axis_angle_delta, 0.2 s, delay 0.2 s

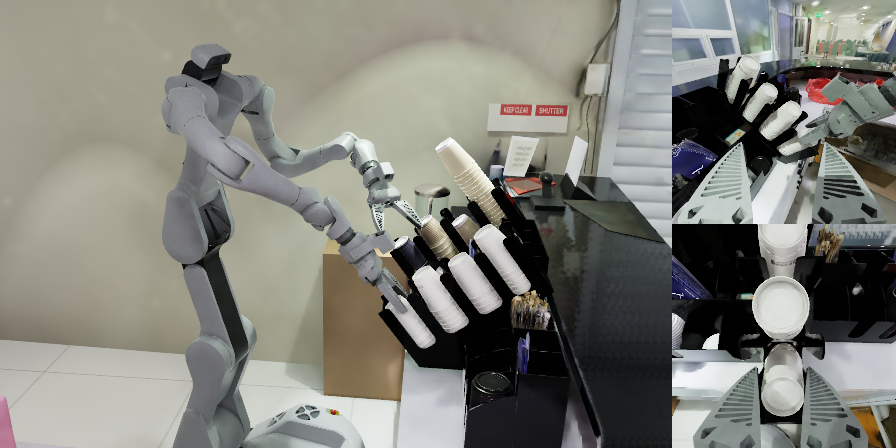R 486 -80 175, 62 17 -76, 25 -97 -1, 73. L 422 100 320, 60 -63 -50, -73 -69 -1, 119. Base. Camera 931 -1700 1018, -35 87 -34, 93 37 0

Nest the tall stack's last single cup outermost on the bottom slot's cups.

right position: -0.7 0.0 0.0; rotation: 0.53 0.84 0.06 0.6; gripper: 7.5
left position: 0.0 0.0 0.0; rotation: 0.93 0.35 -0.10 0.1; gripper: 12.0
base: 0.0 0.0 0.0
